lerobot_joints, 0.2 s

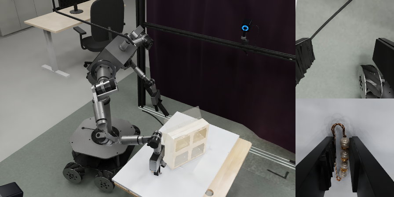R joints 151 -25 -79 -69 55 106 6, 666 -589 13, 1 0 -100, -8 -100 0, 16. L joints 70 101 -101 -80 12 43 -17, 392 444 -294, 21 -1 -98, -2 -100 0, 72. Base. Camera 952 -1694 1326, -25 79 -56, 95 30 0
{"right_j1.pos": 150.7, "right_j2.pos": -25.5, "right_j3.pos": -79.5, "right_j4.pos": -69.5, "right_j5.pos": 55.1, "right_j6.pos": 105.8, "right_j7.pos": 6.0, "right_grip.pos": 23, "left_j1.pos": 70.2, "left_j2.pos": 100.8, "left_j3.pos": -100.8, "left_j4.pos": -79.9, "left_j5.pos": 11.5, "left_j6.pos": 43.3, "left_j7.pos": -17.2, "left_grip.pos": 100, "forward.pos": 0.0, "left.pos": 0.0, "turn_left.pos": 0.0}

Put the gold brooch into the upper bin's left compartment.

{"right_j1.pos": 150.7, "right_j2.pos": -25.5, "right_j3.pos": -79.5, "right_j4.pos": -69.5, "right_j5.pos": 55.1, "right_j6.pos": 106.0, "right_j7.pos": 6.0, "right_grip.pos": 16, "left_j1.pos": 70.2, "left_j2.pos": 100.8, "left_j3.pos": -100.8, "left_j4.pos": -79.9, "left_j5.pos": 11.5, "left_j6.pos": 43.3, "left_j7.pos": -17.2, "left_grip.pos": 100, "forward.pos": 0.0, "left.pos": 0.0, "turn_left.pos": 0.0}
